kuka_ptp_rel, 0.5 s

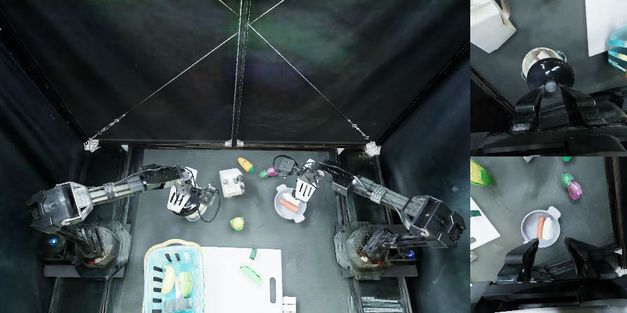R joints -42 -12 34 5 57 -19, 195 -228 125, 8 18 -98, 91 -41 0, 54. L joints 27 -2 22 0 68 46, 158 178 124, 1 -2 -100, -94 33 -2, 26. Camera -217 43 1210, 45 -4 -89, 0 -100 4

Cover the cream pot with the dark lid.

R: GRIP(54.0)
L: PTP_REL {A1 0.04, A2 0.08, A3 0.00, A4 -0.01, A5 -0.05, A6 -0.14}
L: GRIP(10.2)
